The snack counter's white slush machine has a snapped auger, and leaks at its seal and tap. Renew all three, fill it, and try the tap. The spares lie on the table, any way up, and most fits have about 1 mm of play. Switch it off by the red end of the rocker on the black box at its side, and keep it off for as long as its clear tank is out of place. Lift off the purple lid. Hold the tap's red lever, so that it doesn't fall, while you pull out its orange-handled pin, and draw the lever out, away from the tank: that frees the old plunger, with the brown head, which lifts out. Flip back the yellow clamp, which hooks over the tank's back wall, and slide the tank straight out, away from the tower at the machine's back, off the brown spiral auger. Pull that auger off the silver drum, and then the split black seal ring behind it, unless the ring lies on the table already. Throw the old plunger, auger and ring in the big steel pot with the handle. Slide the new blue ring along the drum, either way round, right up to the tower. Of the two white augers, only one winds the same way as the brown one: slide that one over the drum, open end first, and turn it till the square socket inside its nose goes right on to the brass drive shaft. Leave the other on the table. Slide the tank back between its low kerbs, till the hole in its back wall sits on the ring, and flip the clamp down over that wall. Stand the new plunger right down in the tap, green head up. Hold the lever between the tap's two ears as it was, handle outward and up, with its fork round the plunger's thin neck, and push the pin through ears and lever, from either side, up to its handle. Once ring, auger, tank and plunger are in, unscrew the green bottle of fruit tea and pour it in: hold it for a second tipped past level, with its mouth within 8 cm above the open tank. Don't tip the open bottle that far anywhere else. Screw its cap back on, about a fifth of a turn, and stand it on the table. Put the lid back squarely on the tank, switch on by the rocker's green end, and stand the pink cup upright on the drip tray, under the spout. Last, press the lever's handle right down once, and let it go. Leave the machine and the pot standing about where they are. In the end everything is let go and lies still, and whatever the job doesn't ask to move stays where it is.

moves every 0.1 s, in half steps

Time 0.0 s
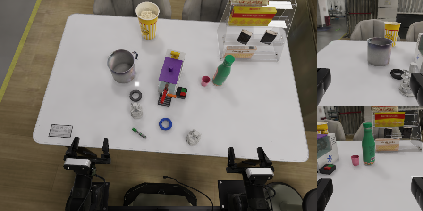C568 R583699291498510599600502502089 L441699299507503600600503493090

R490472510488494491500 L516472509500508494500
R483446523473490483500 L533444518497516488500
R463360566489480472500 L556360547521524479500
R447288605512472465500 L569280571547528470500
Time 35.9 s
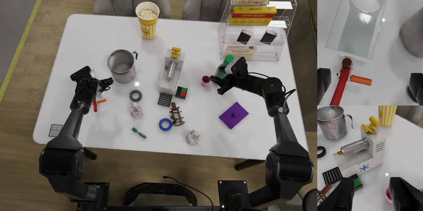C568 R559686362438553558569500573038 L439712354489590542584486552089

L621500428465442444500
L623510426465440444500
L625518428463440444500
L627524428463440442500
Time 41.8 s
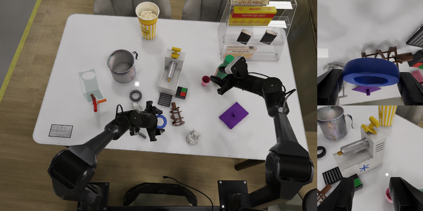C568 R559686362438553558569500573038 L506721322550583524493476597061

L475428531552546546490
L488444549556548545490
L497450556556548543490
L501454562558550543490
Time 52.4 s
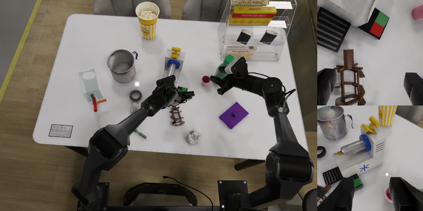C568 R559686362438553558569500573038 L525720344530591529593465514075

L484568415460496508500
L485550431470498507500
L490536448476500505500
L494528458480500505500
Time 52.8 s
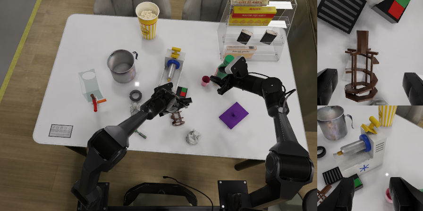C568 R559686362438553558569500573038 L523725338528593522593468518074

L498524466482502505500
L498522466484502505500
L498522466484502505500
L498524466484502505500
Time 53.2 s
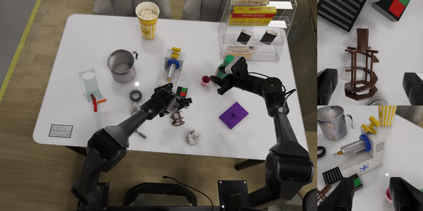C568 R559686362438553558569500573038 L523725337529593521593467519074

L497520470486502505500
L495518478488502505500
L497512488492500502500
L498510494
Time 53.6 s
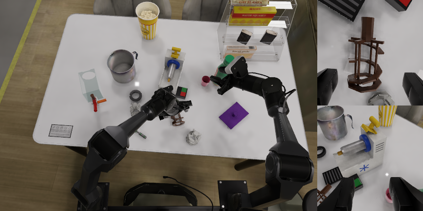C568 R559686362438553558568500573038 L523726334528595516593469521074

L498508500
L498508500
L498506500
hold
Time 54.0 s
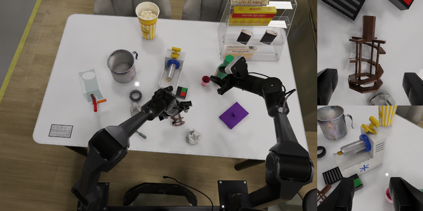C568 R559686362438553558568500573038 L523727333527595515593470521074

hold
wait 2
L505522512502500500500
L509544520502500498500
L513558519
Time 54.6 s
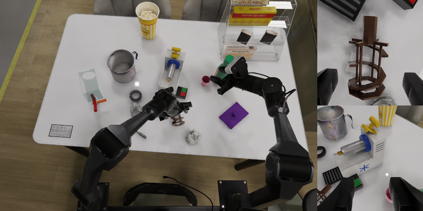C568 R559686362438553558568500573038 L523732334527595514593471520074

L517560517
L513548511
L510540506502500500500
L506520504
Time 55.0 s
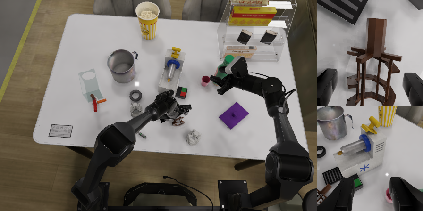C568 R559686362438553558568500573038 L524741335526596513594471521074

L504506506
L504496504
L506494504
L506494504
